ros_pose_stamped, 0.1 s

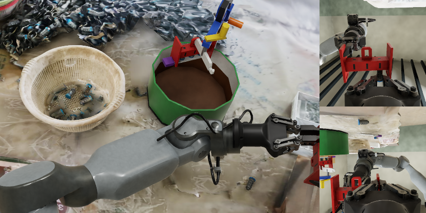R 286 -251 166, 30 95 0, -95 30 0, 5. L 359 -273 225, -18 -94 30, 98 -19 -1, 14. Camera 9 197 851, 55 -17 -82, -9 -99 14
right_pose: {position: {x: 0.2858, y: -0.2512, z: 0.1657}, orientation: {x: -0.418, y: 0.572, z: 0.418, w: 0.569}}
right_gripper: {position: 0.0049}
left_pose: {position: {x: 0.3591, y: -0.2731, z: 0.2250}, orientation: {x: 0.455, y: 0.381, z: -0.625, w: 0.508}}
left_gripper: {position: 0.0139}

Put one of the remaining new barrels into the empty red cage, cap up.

right_pose: {position: {x: 0.2859, y: -0.2512, z: 0.1657}, orientation: {x: -0.417, y: 0.572, z: 0.418, w: 0.570}}
right_gripper: {position: 0.0000}
left_pose: {position: {x: 0.3579, y: -0.2734, z: 0.2183}, orientation: {x: 0.455, y: 0.380, z: -0.625, w: 0.508}}
left_gripper: {position: 0.0000}
